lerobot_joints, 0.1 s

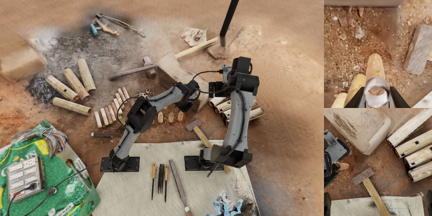R joints -14 76 98 -85 -5 -10, 268 -280 403, 45 -2 -89, -3 -100 0, 98. L joints -49 129 108 -59 1 -3, 311 -134 154, 11 -15 -98, -73 -69 2, 25. Camera -158 -1 1064, 46 0 -89, -2 -100 0
{"right_j1.pos": -13.5, "right_j2.pos": 76.4, "right_j3.pos": 97.9, "right_j4.pos": -85.1, "right_j5.pos": -5.0, "right_j6.pos": -10.5, "right_grip.pos": 100, "left_j1.pos": -49.1, "left_j2.pos": 128.8, "left_j3.pos": 107.5, "left_j4.pos": -58.5, "left_j5.pos": 0.9, "left_j6.pos": -2.8, "left_grip.pos": 25}

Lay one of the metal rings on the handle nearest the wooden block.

{"right_j1.pos": -13.5, "right_j2.pos": 76.4, "right_j3.pos": 97.9, "right_j4.pos": -85.1, "right_j5.pos": -5.0, "right_j6.pos": -10.5, "right_grip.pos": 100, "left_j1.pos": -49.0, "left_j2.pos": 130.6, "left_j3.pos": 106.0, "left_j4.pos": -58.1, "left_j5.pos": 0.5, "left_j6.pos": -2.6, "left_grip.pos": 18}
